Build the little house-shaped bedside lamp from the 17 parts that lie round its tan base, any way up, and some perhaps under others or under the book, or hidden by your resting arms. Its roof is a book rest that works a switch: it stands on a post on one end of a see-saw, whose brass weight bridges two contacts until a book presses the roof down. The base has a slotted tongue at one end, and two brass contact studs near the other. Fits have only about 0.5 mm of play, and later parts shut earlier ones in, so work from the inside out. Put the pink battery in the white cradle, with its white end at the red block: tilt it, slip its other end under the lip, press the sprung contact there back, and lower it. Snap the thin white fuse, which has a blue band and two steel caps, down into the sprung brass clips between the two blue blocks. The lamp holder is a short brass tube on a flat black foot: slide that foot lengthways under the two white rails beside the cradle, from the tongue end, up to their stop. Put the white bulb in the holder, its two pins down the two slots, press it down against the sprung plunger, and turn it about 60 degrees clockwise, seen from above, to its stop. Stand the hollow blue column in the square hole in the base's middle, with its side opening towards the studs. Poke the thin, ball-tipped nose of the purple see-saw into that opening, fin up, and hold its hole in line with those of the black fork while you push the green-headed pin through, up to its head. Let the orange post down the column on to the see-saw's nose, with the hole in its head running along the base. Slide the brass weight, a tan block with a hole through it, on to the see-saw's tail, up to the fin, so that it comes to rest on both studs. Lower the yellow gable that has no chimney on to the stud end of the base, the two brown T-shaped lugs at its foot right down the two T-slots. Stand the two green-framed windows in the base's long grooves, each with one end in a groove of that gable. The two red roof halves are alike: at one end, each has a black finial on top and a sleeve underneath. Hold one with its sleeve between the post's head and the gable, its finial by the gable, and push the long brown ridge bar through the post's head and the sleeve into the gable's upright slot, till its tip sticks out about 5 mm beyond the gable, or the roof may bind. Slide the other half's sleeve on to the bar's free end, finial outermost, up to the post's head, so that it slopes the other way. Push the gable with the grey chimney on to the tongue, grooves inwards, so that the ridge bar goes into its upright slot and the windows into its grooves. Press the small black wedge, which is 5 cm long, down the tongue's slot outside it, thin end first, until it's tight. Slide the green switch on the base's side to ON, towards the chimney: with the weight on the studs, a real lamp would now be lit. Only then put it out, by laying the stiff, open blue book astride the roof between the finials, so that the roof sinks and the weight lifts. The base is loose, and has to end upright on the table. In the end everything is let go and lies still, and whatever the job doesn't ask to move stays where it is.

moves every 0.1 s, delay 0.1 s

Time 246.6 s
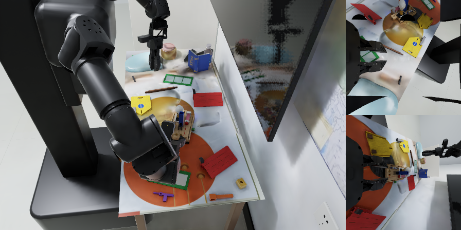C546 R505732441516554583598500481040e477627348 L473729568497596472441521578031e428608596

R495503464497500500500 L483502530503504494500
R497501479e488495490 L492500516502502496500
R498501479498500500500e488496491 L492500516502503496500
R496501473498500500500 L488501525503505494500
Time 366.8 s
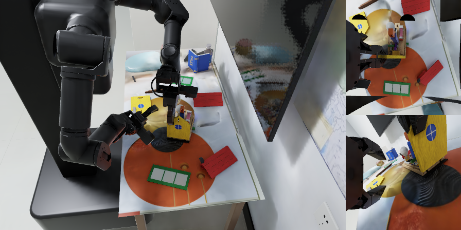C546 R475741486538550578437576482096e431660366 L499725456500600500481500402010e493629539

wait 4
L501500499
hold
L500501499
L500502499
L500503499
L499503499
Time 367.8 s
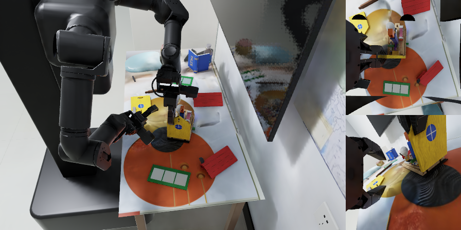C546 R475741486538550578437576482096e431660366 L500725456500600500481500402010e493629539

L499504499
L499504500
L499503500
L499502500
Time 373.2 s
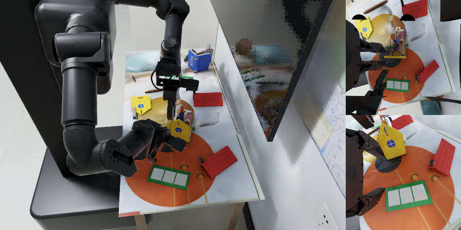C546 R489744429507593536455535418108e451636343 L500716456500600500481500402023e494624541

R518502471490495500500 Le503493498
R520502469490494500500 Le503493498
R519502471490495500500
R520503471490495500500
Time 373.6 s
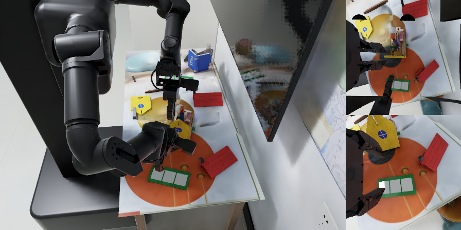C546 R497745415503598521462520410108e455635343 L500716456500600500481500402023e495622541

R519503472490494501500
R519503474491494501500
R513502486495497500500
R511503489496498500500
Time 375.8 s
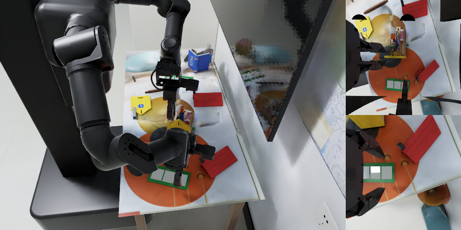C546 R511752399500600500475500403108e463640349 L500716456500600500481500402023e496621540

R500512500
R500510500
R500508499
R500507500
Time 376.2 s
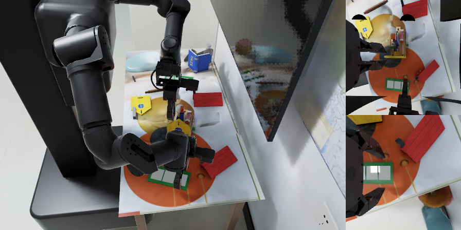C546 R511757399500600500475499403108e463642351 L500716456500600500481500402023e496621540

R500506500
R500505500
R500505499
R500505500
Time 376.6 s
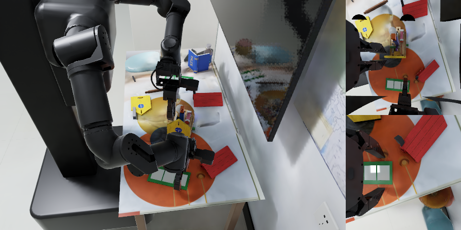C546 R511759399500600500475499403108e464643352 L500716456500600500481500402023e496621540

R500503500
hold
R500500500500499500460
R500500500500499500460
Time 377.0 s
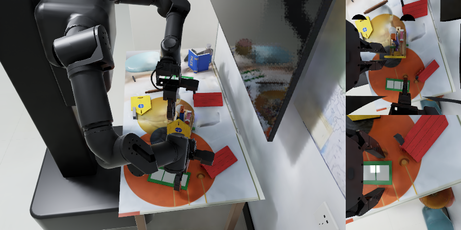C546 R511760399499600500475499403106e464644353 L500716456500600500481500402023e496621540

R500500500500500500460
R499500497499501499460
R498501497499500500460
R497501497499500500460
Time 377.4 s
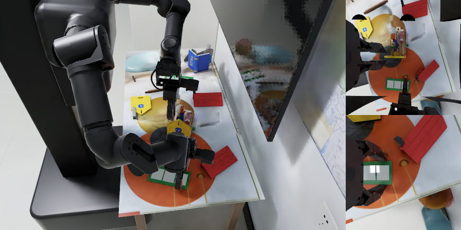C546 R511759400500600500476500403090e464644353 L500716456500600500481500402023e496621540

R498501498
R498501498
R498501498
R498501498
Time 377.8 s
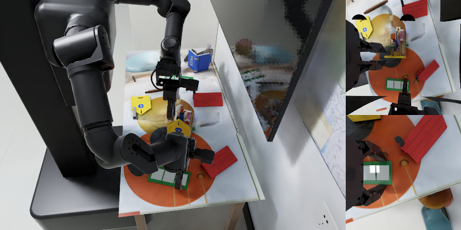C546 R511759399501600499476500403090e464643353 L500716456500600500481500402023e495620541

R498501498
R498501498
R498501498
R498501498
R498501498
R498501498
R498501498
R498501498
R499501498
R499501498
R499498499 L497489510
R499495499 L494479521
R499493500 L495475525
R501489502 L493478526
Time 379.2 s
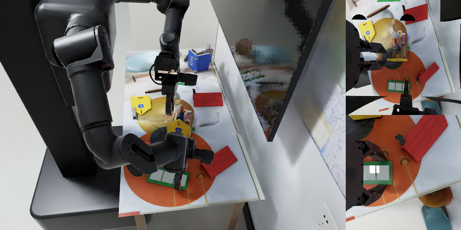C546 R510759398500600498476498403090e463643352 L498711461500600500481500402023e494618546

R503485502 L492481528
R504484502 L491482530e490478529
R504483503 L491484531e488476529
R503482503 L492485533
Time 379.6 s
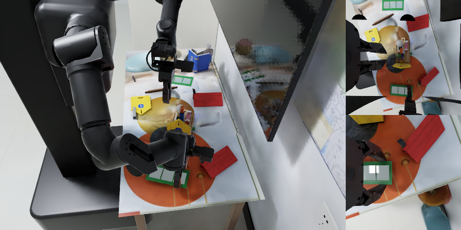C546 R510753398500600498476498403090e463640349 L494702474500600500481500402023e489611560

R504481503 L490487533
R508476510503501499490 L489492533
R512470518505503499490 L489496535
R514470520505503498490 L489499531
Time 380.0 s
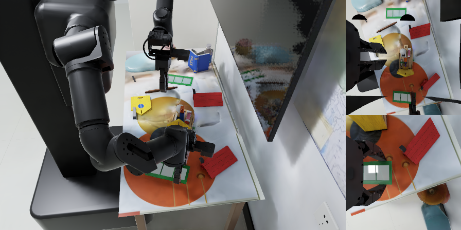C546 R510746400499600500475500403090e463638347 L490698486500600500481500402023e483606570

R516471521505503498490 L494499517e488491513
R515470523506503498490 L498500505e499492502
R516471523506503497490
R516472523506503498490e500503502
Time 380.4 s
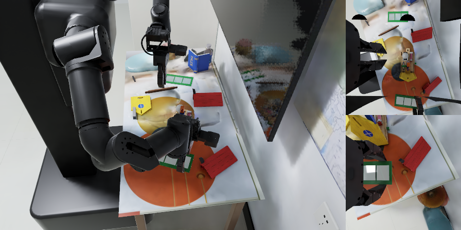C546 R514735408501600507471507405090e464636347 L488698492500600500481500402023e478603576

R516471525507503498490e501505504
R514473526507503498490
R513474525506503498490
R515472527507504498490
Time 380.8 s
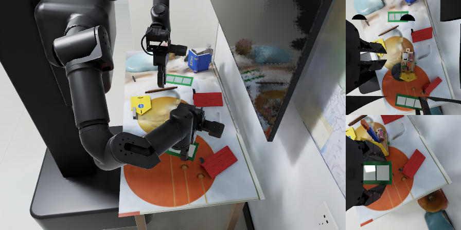C546 R519725416503599514466514407090e464637347 L488698492500600500481500402023e478603576

R516472526507503498490
R516472525506503498490
R516471527507504497490
R516472527507503497490 Le502495498
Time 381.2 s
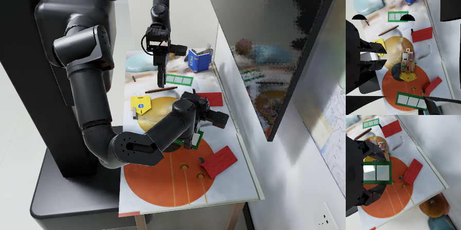C546 R523716426505598521462522410090e466638349 L488698492500600500481500402023e478603576

R515473526507503498490 Le502494498
R516471527507504498490
R515473526506503498490
R515473527507503498490
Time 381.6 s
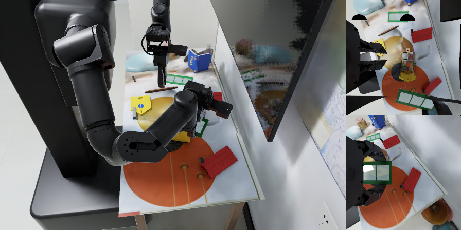C546 R529706436508595530458530415090e469640353 L489698492500600500481500402023e478602575

R515473527507503498490e512500507
R514474524507503498490e512498506
R510482517504501498490
R508487515504501498490
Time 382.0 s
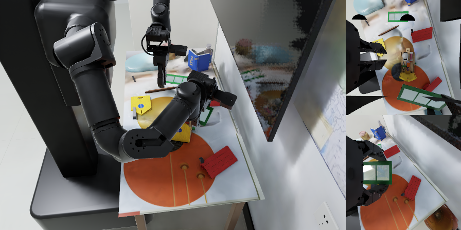C546 R533698444511593536455537419090e472641355 L488698492500600500481500402023e478602575

R508488515504502498490
R508488514504502498490
R508489513503501499490e509496502
R507490511503501499490e509494501
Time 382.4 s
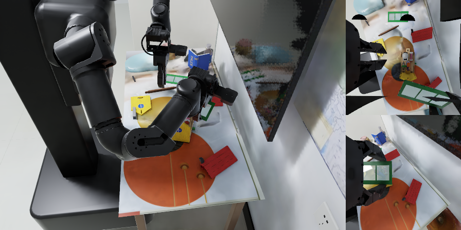C546 R535695449513591540453541422090e474642357 L488698492500600500481500402023e478602575

R506491507
R505492507502501499490
R505492508
R505492509503500499490
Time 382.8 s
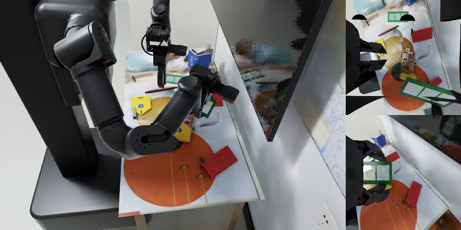C546 R536693451514590541452542423090e476641358 L488698492500600500481500402023e478602575

R505493507
R503494505e505495499
R502495504e504495498
R502496501
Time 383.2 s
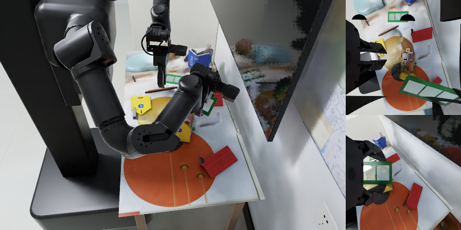C546 R537693453514590542452543424090e477641359 L488698492500600500481500402023e478602575

R502496502
R502495502
R502495502
R502495502
R502496502
R502496502
R502497502
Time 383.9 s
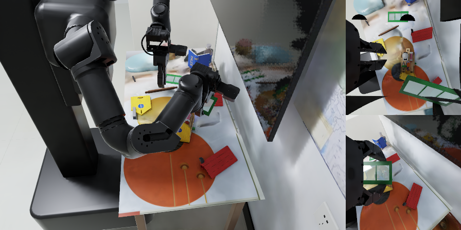C546 R537692453514589542453544424090e477640358 L488698492500600500481500402023e477600577

R502497502
R501497502
R501497502
R501497501
R501497501
R501497501
R501498502
R501498501
R501498501
R501498501
R501498501
R501498501 L505479497495500501500
R501498501 L510458495491500501500
L524455492486498498500
L526462490483498498500
L527471492483498499500
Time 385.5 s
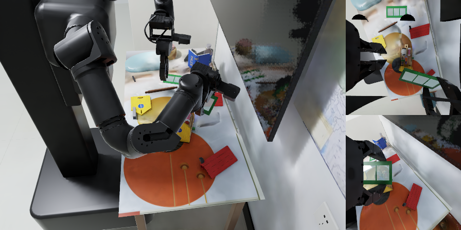C546 R537692453514589543453544424090e477640358 L493683488498598480482480404023e470596582

L528476491483498499500
L527481492482498500500
L527483493482498499500
L526487494483498500500
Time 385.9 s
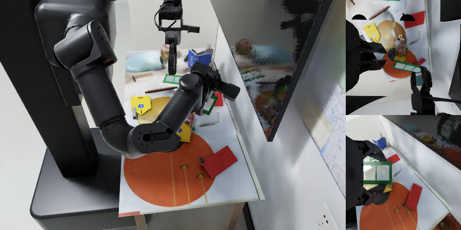C546 R537692453514589543453544424090e477640358 L503674484499589455482455412023e464596586

L524490493483498501500
L525493493483498500500
L524495493483498500500
L524498494483498501500
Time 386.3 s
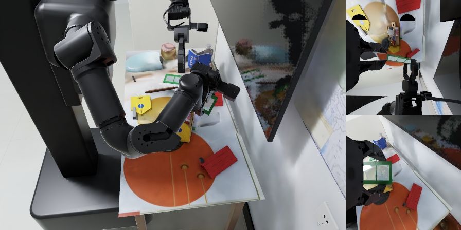C546 R537692453514589543453544424090e477640358 L511670480500576435483436425023e463599587

L524500493483498501500
L523506493483498501500
L521510493484498501500
L513509497491498501500
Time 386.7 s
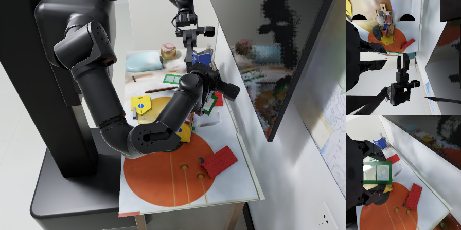C546 R537692453514589543453544424090e477640358 L521669476500556417485419444023e465604585

L508512499495499501500
L507513498496500500500
L506515499497499500500
L504513500497499501500
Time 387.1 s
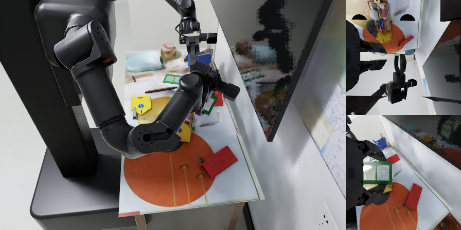C546 R537692453514589543453544424090e477640358 L524673474501549413485414452023e468608583

L503512501
L503510500498500500500
L503509500
L503510500499499501500
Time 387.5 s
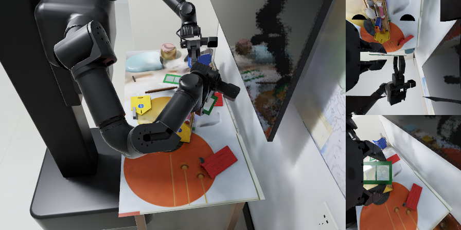C546 R537692453514589543453544424090e477640358 L525676474501545411485412455023e470610581

L503509500498499501500
L501507501
L500505502
L501502501
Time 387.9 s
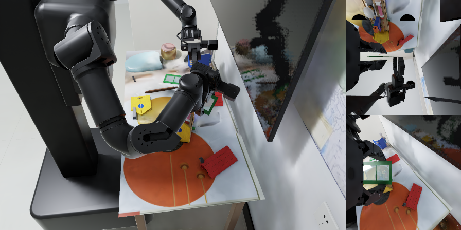C546 R537692453514589543453544424090e477640358 L526679474501544410486411457023e470611581

L501502501
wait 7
L498501495500500498500
L496501490499500496500
L495503486
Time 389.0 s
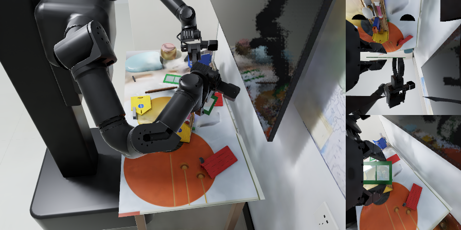C546 R537692453514589543453544424090e477640358 L526680473503544410484411457023e471612580

L498505487
L499503490
L500503492
L500503492
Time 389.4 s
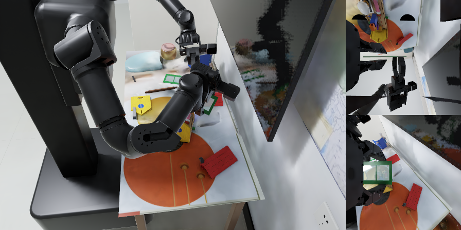C546 R537692453514589543453544424090e477640358 L525681468503543410483411457023e472614579

L500503492
L500502494
L500501496
L501502496
